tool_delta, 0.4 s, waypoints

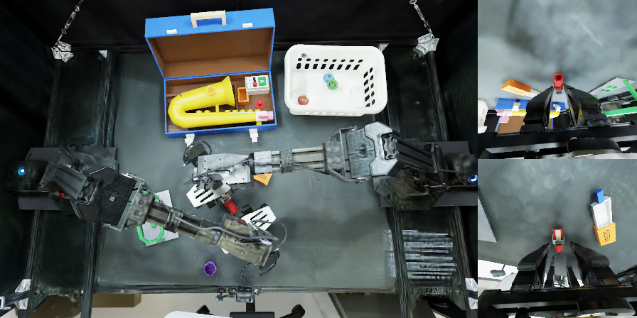R -57 809 78, 10 98 -14, 83 0 56, 43. L -27 813 34, -27 89 36, -82 -1 -57, 21. Camera 860, -2 98 22, 100 2 0

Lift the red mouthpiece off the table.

R498499500500500500499 L500500500500500500502
